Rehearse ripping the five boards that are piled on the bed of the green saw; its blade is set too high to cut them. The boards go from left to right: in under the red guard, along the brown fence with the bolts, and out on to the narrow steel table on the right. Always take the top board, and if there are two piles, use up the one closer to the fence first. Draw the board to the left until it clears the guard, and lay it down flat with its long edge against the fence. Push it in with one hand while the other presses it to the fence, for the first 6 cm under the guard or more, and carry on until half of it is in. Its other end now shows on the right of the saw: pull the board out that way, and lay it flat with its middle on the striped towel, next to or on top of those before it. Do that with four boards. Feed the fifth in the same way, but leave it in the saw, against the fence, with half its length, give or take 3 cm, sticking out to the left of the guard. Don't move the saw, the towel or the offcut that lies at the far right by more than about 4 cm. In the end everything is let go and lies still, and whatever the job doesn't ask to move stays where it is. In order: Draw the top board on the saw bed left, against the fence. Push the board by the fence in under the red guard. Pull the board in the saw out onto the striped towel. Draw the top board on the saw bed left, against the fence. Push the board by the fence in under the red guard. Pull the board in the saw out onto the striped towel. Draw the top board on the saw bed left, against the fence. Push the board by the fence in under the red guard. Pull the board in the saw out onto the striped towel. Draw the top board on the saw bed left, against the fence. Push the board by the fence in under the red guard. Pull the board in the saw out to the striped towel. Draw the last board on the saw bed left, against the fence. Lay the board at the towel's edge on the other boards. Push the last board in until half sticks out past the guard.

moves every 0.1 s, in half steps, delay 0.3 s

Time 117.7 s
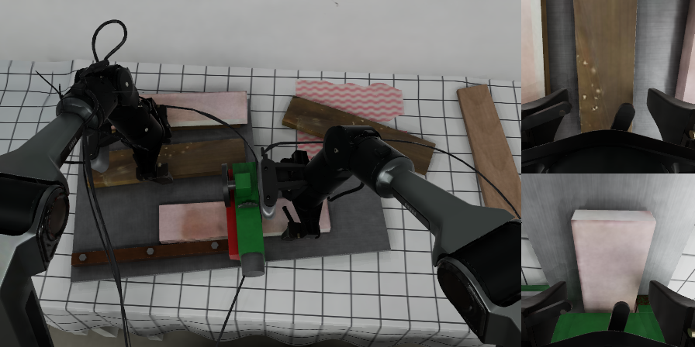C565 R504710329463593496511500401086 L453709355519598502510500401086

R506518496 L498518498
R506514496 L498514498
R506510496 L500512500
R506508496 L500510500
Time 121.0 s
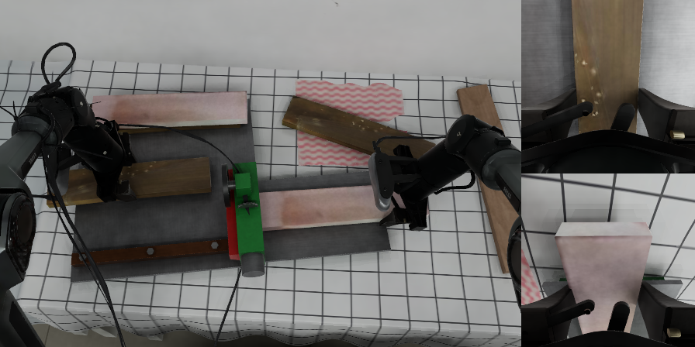C565 R550714334462593497507499400062 L437711343519598499511496401064

R507466582500528500490 L519484460506502500490
R497470587500530500490 L517486460506502500490
R489476587500530500490 L517486460506500500490
R487480585500530500490 L517486462506500500490
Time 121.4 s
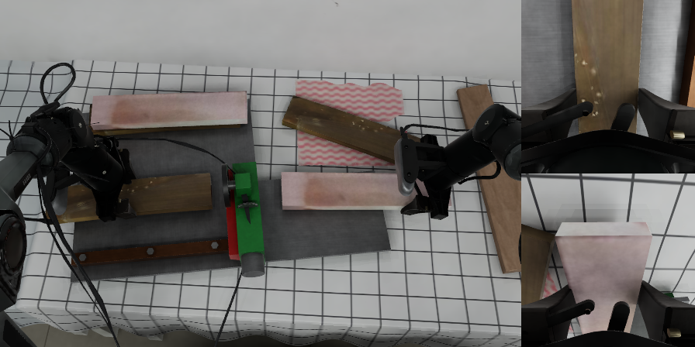C565 R557713343463593501496499400062 L439710335519598499510497401064

R483482586500530502490 L512494479506500500490
R481482588500530502490 L508502497506500500490
R481482586502528502490 L505506510506498500490
R487494557502518500490 L505506514506500500490
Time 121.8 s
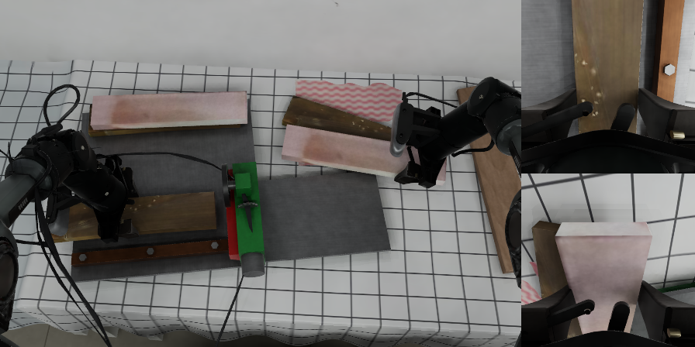C565 R556713357464593507477498403062 L441710327519598499509497400064

R490506529502508500490 L505508512
R493510511 L505510508
R495506510 L504508506
R495504508504498500517 L504504506502502498514
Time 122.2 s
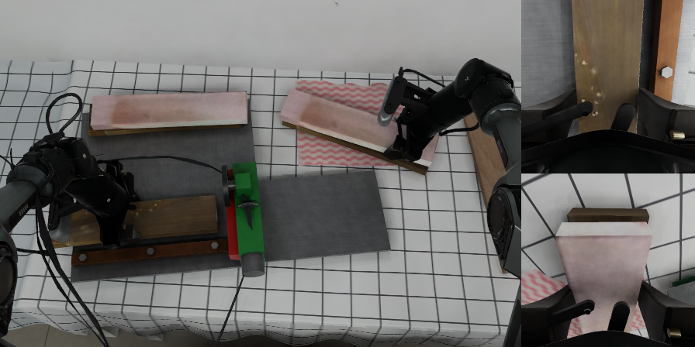C565 R554715367465593510464497407062 L441712327519598501511499401064

R494500504502500500517 L504502506502502498511
R494498502500500500511 L502500506502502500507
R494494502 L502500504
R494494502 L502500504
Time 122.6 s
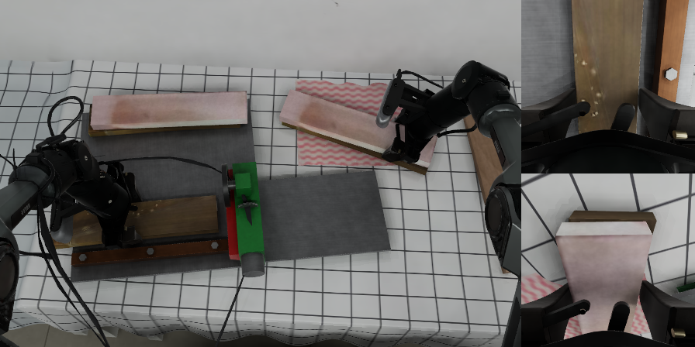C565 R554716367466593511465498406077 L442713327519598502511500401074

R494492502 L502500504
R496456502 L498470504
R498420500 L494440504
R475416486504496502489 L470444502
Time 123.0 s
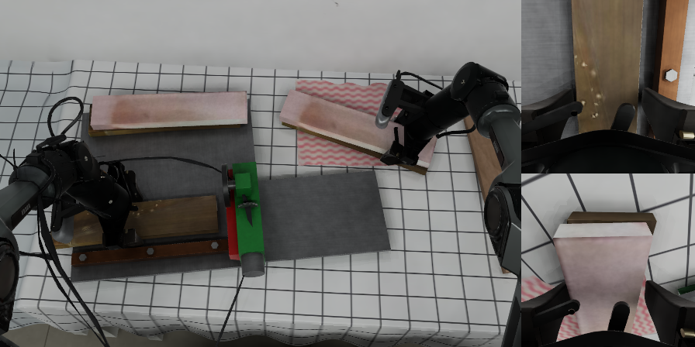C565 R554717367465593511465498406078 L442713327520598502510500401074

R454424472508494503489 L446460496
R443444465508492503495 L435478493
R434458459506492505489 L431486494500502504486
R433458461506492505489 L427490492500502506486
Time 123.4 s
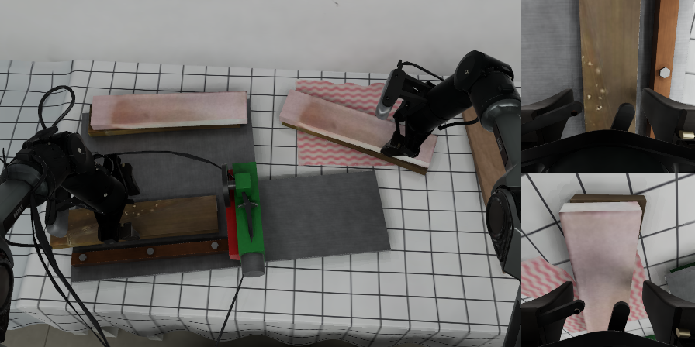C565 R551707366465593512465499406067 L439707328520598502511500401074

R437456465508494505494 L431492490500502506494
R435454465508494505488 L429494488499502508484
R435454463509494507489 L427498486499500508484
R437456465509494507495 L431498486499500508493
